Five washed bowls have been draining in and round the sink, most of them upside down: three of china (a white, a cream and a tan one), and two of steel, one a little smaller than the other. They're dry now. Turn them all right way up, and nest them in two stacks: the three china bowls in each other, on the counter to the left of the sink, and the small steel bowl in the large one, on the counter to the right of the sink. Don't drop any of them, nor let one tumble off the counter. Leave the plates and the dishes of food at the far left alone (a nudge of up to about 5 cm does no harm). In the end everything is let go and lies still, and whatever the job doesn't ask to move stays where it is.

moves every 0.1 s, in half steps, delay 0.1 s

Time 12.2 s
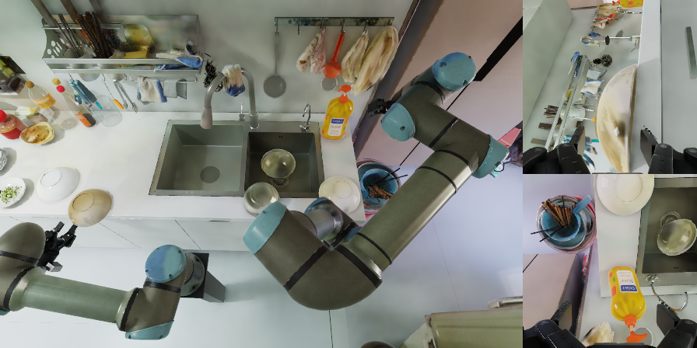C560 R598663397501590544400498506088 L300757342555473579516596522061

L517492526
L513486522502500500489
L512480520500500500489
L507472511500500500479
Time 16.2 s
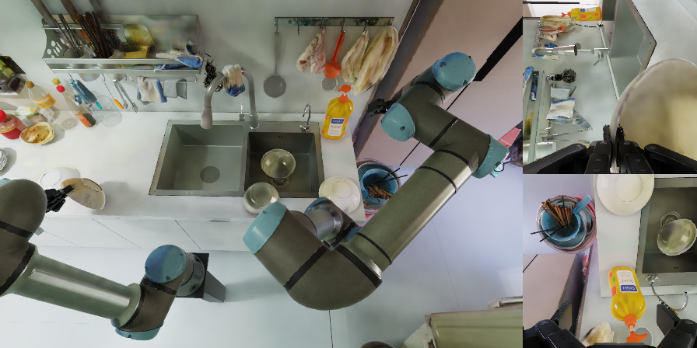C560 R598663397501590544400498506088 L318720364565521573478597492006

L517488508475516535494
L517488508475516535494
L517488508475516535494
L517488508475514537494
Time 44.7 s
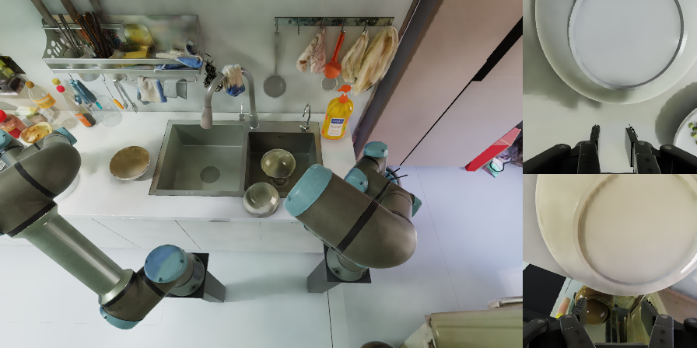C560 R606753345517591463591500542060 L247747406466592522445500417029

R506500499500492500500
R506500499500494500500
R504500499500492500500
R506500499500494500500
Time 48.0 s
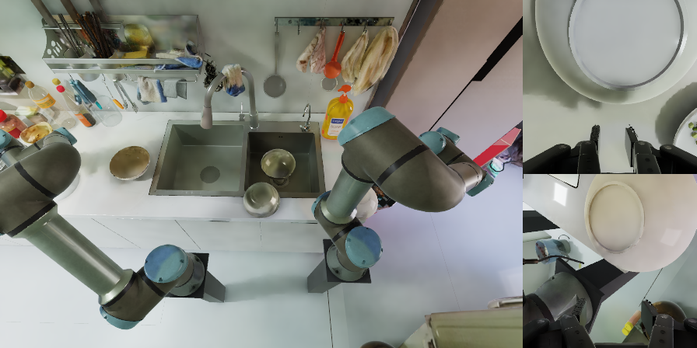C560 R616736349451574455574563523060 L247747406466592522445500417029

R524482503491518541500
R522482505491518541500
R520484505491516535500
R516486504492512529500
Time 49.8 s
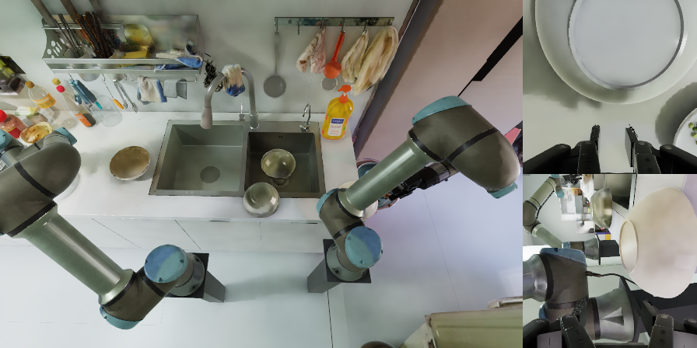C560 R625739362408510461511599500060 L247747406466592522445500417029

R508572564486510559500
R503574559485510555500
R500568548486510547500
R497556538487508535500
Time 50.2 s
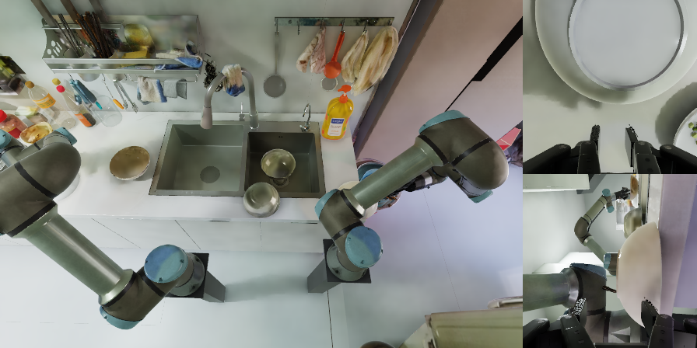C560 R626750372408479467480598493060 L247747406466592522445500417029

R497538524491504521500
R496518512497502510500
R499506504
hold
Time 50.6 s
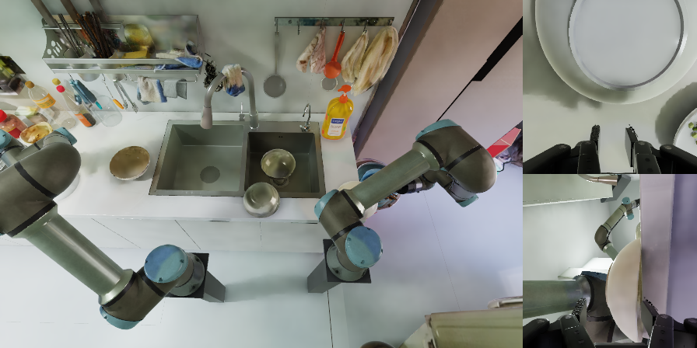C560 R626756376411466471468594490060 L247747406466592522445500417029

hold
hold
R490502497498500502494
R479500493498500502494
R471500490500500500494
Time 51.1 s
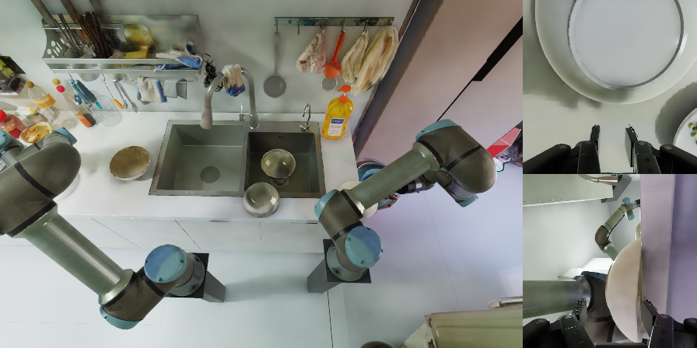C560 R625756375411465471467594489054 L247747406466592522445500417029

R471500490
R473498490
R473498490
R477490493500500500492
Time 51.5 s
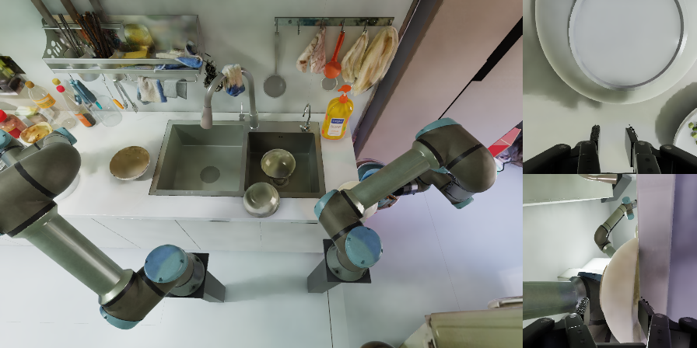C560 R620756374411466471467594490054 L247747406466592522445500417029

R481486493500500500492
R490476497500498500482
R496474499500498500489
R500470500500498500484
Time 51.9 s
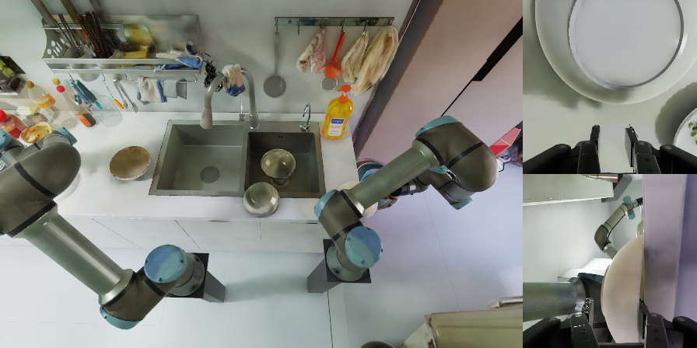C560 R617754373411466471467594490041 L247747406466592522445500417029

R496470499500500500493
R494470497500500500489
R492470497500500498494
R490470497500500498491
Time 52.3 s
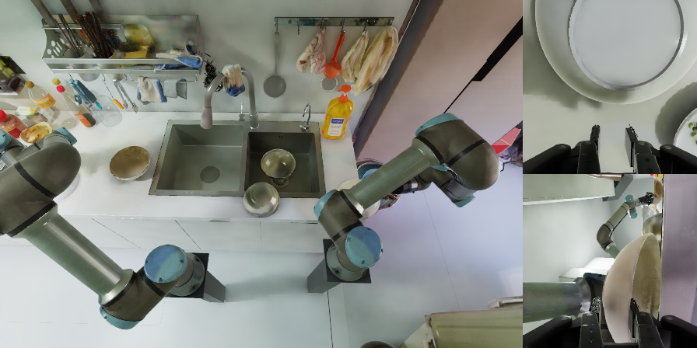C560 R617749372411466471467594489027 L247747406466592522445500417029

R488470496500500498495
R488472496500500498491
R488472496500500498495
R486472496500500498487
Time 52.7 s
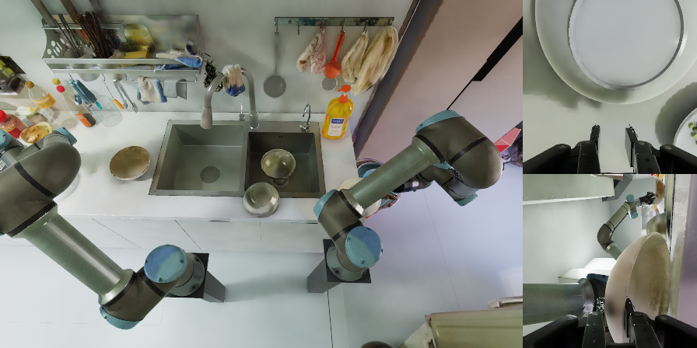C560 R615744372410467471468594490018 L247747406466592522445500417029

R484472496500500498492
R484472496501500496486
R486474496501500496490
R484476496501500496490
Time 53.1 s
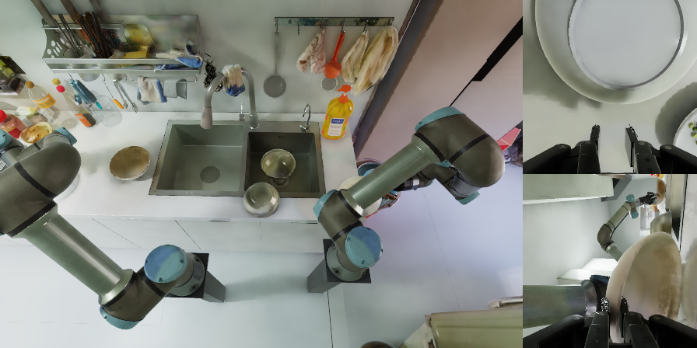C560 R612739371410468471470595490011 L247747406466592522445500417029

R484476496500500498490
R482476496502498496491
R483476494
R481476493
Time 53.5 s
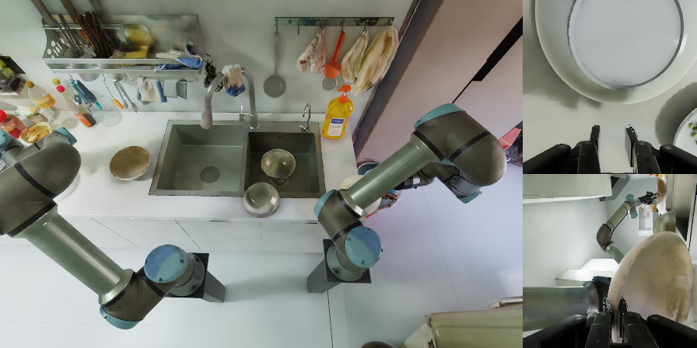C560 R610735370409470471471595490008 L247747406466592522445500417029

R481478493500500498493
R481480493
R481480493501500496494
R483482494
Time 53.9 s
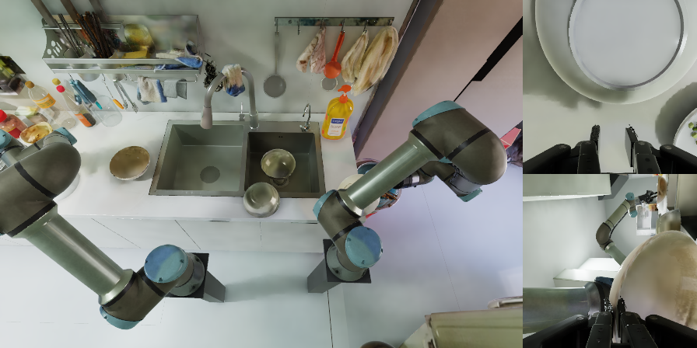C560 R606731369409471470472596491006 L247747406466592522445500417029

R484484496
R490480499502498496496
R494474499505496495496
R494470499513488490496
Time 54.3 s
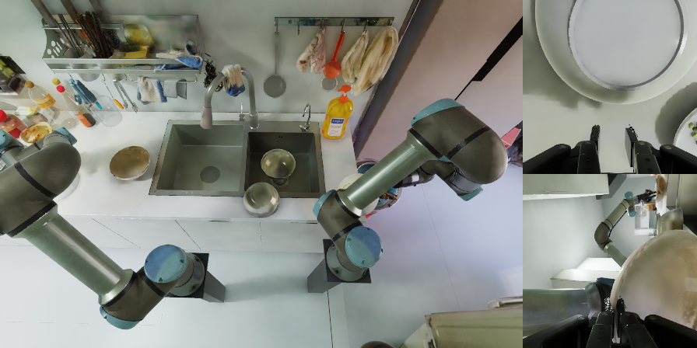C560 R604727368409474469475596492005 L247747406466592522445500417029

R492470499520482486496
R490472501527476481496
R490472501527476481496
R490472499529476479496
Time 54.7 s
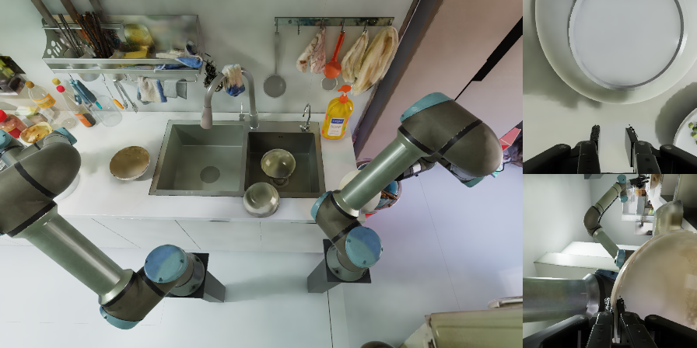C560 R603723368411485457483599501005 L247747406466592522445500417029

R490472499529476479496
R490474499529474479496
R490474501527474479496
R492474501529474479496
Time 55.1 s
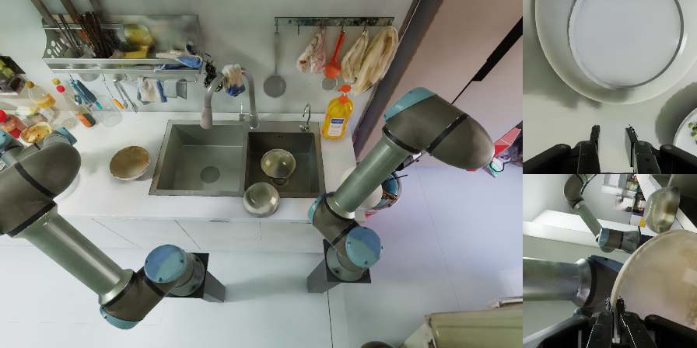C560 R601718368418505443494598517005 L247747406466592522445500417029

R492472501529474478496
R492472501529474479496
R490472501529474479496
R492478501524478483496
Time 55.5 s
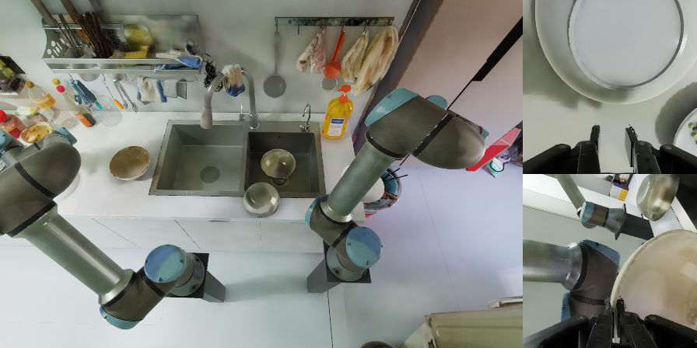C560 R599714368430526434502594534005 L247747406466592522445500417029

R494482501520482484496
R496490499509492493496
R498496500504496497496
hold
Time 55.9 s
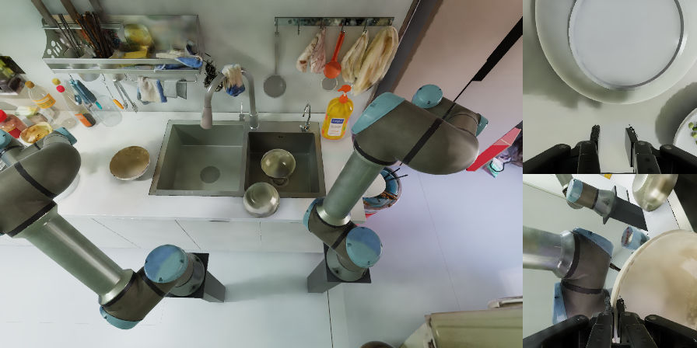C560 R598711369439538431506590544005 L247747406466592522445500417029

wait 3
R494500503
R482502514502496496496
R462506531507492491496
R439512551514486486496
R417514564518482482496
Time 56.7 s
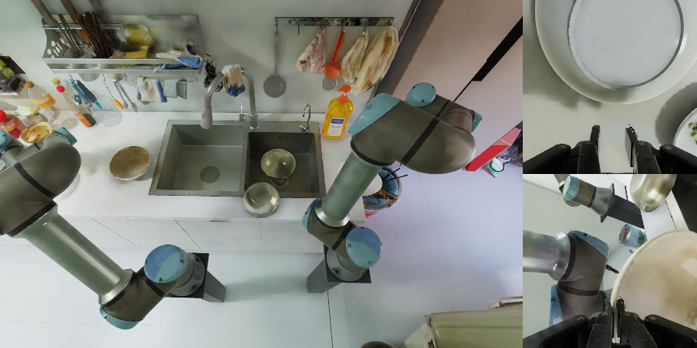C560 R594712372442542430507588546005 L247747406466592522445500417029

R394514571522478483496
R370510574527476481496
R343506575532472484496
R320500568536470486496
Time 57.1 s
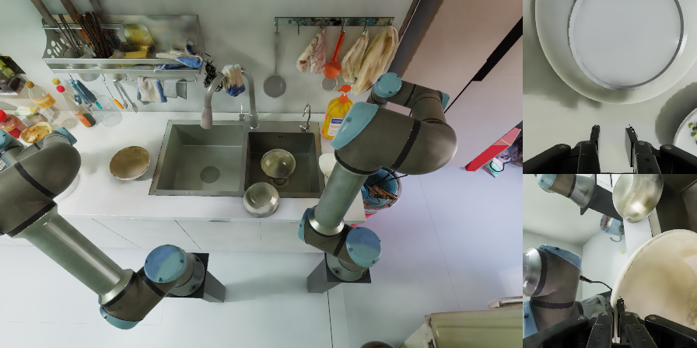C560 R574714384458557430509580560005 L247747406466592522445500417029

R299494555539468493496
R280486534541468497496
R267478512542468503496
R258468487539468507496
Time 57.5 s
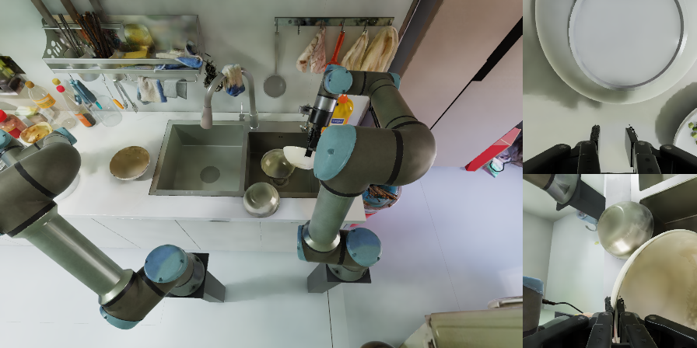C560 R532713393475577441497560580005 L247747406466592522445500417029

R259458461537468513496
R264452436534466516496
R279446413529468522496
R297444397525468523496
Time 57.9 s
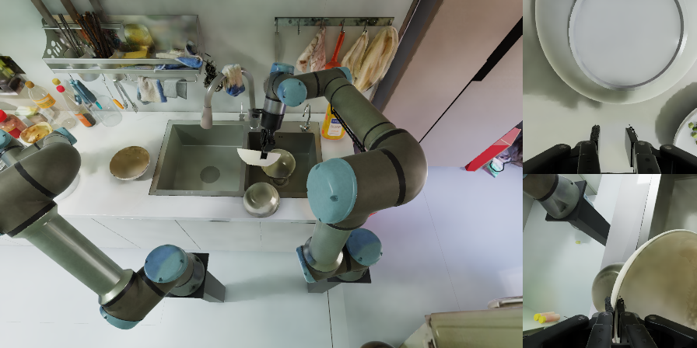C560 R490706383478586454474541588005 L247747406466592522445500417029

R325442389521472523496
R353446390518474520496
R386452401512480518496
R415462423508484515496
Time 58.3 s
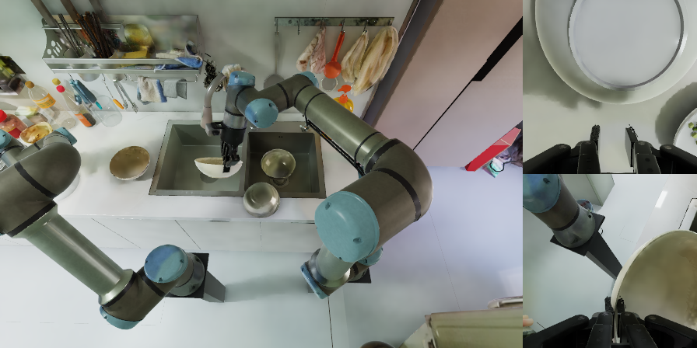C560 R462696363474588459456527585005 L247747406466592522445500417029

R450474451505490511496
R476486479503496504496
R495494495
R498496502
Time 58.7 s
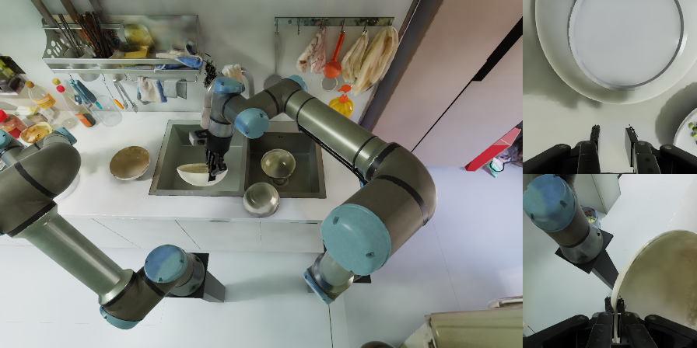C560 R456694357473587460451524584005 L247747406466592522445500417029

R500496502
R498496502
R498496502
hold
hold
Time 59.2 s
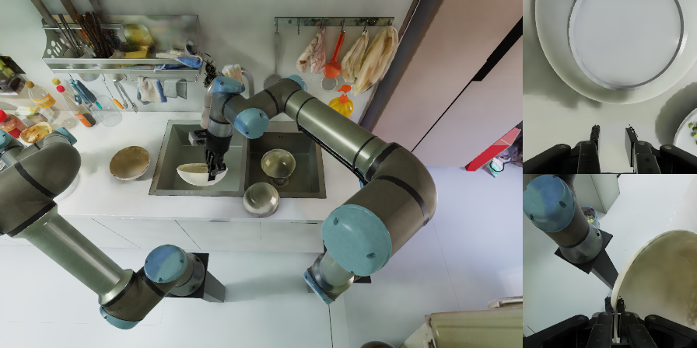C560 R456693357473587460451523584005 L247747406466592522445500417029

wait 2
R491504511504498501496
R463516538512494500496
R420536576526488499496
R371558611538482499496
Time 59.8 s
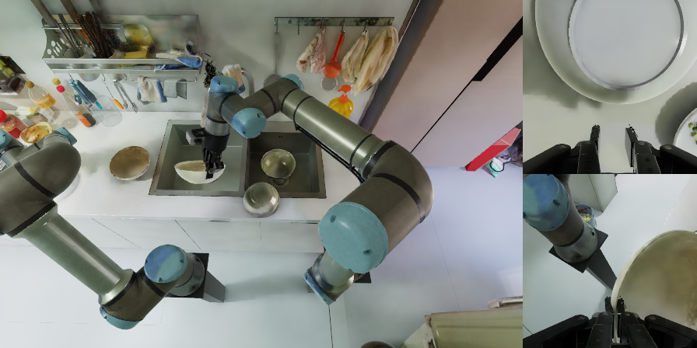C560 R450695363473590465449517584005 L247747406466592522445500417029

R328578631548478500496
R291594635556478501496
R266606625560478506496
R253614602560482508496
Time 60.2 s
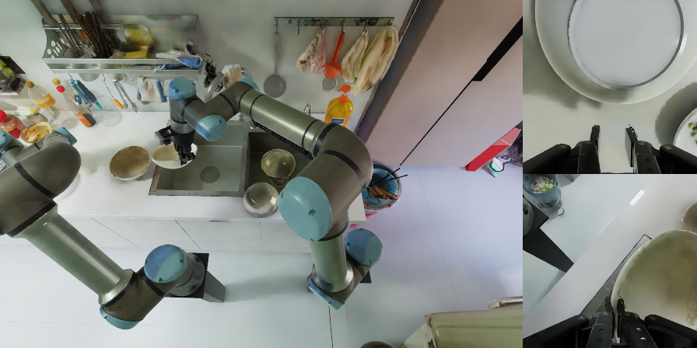C560 R420708384475596490439493579005 L247747406466592522445500417029

R259616572557484511496
R279610540553490513496
R314598517545492514496
R359578500533496512496
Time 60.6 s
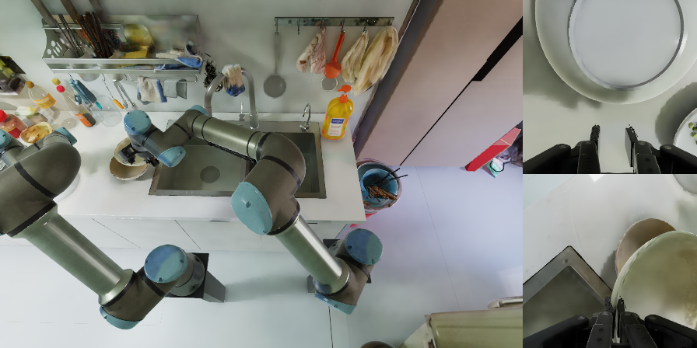C560 R378726397468592521434462565005 L247747406466592522445500417029

R414554495519496508496
R462526495508498503496
R492510499
R500504500
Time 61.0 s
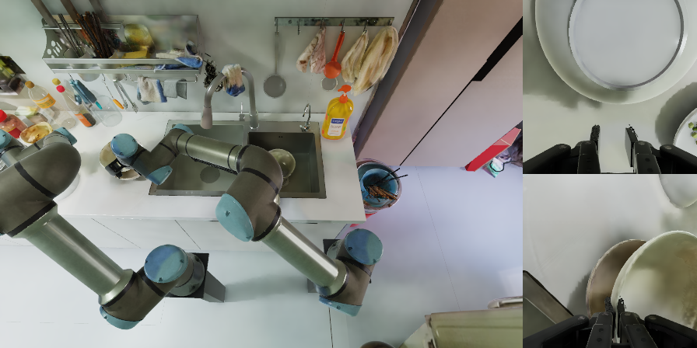C560 R363734396463587531435452558005 L247747406466592522445500417029

R502506500
R502506500
R502506500
R502506500
R500506500
hold
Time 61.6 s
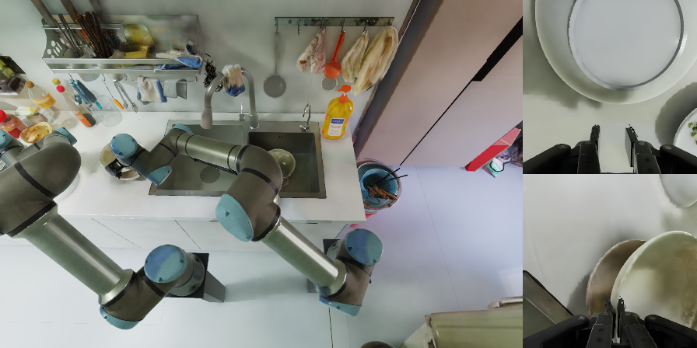C560 R363735396463588531435452558005 L247747406466592522445500417029

hold
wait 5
R502508500
R506518503500502498496
R505526505
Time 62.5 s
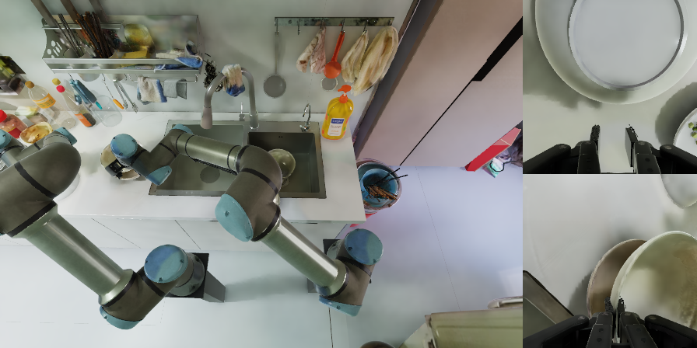C560 R363736396463588531435452558005 L247747406466592522445500417029

R505530505
R504532502498500498496
R504532501
R502530502
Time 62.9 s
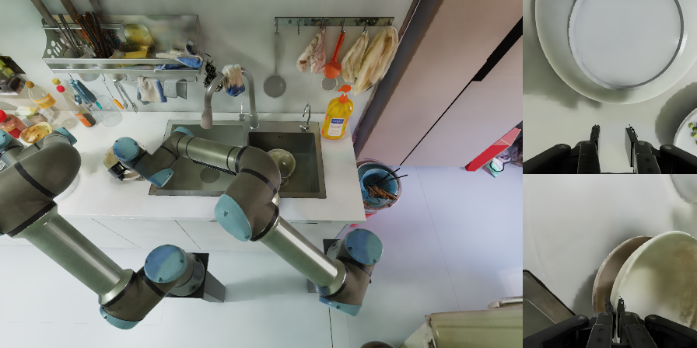C560 R364741397465588531434453559005 L247747406466592522445500417029

R502526502
R502526502
R502522502
R502514502500500500518
